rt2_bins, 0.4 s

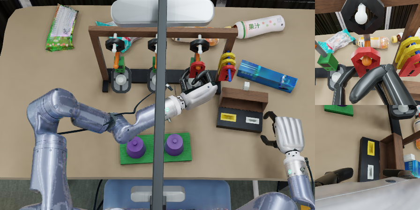R 322 -326 131, 40 54 -74, 90 -9 42, 50, tips -13 87 137, -25 123 153, -27 73 96, -43 81 86, -57 79 69. L 461 -110 225, 82 4 -57, -2 -100 -9, 41, tips 22 83 128, 44 116 145, 37 72 86, 53 78 76, 67 77 62. Camera -72 0 1278, 38 0 -93, 1 -100 0

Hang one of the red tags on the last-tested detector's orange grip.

0 128 128 128 128 128 128 120 128 128 128 128 128 128 128 128 128 128 128 128 128 128 128 139 128 125 128 128 128 192 128 128 128 128 128 128 128 128 128 128 128 128 128 128 128
